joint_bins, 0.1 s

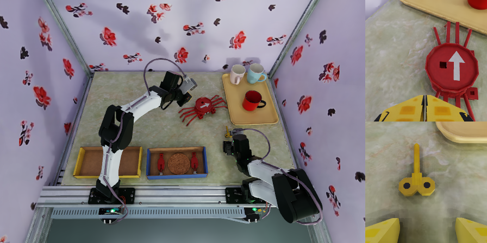R joints 16 64 6 14 12 8, 257 -266 14, 74 0 -67, 3 -100 4, 51. L joints -32 122 98 -18 18 18, 464 -45 133, 43 -64 -64, -84 -54 -3, 1. Camera -174 2 949, 51 -1 -86, -1 -100 1

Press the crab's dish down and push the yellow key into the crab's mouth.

129 128 128 127 129 129 144 127 133 133 129 129 128 0
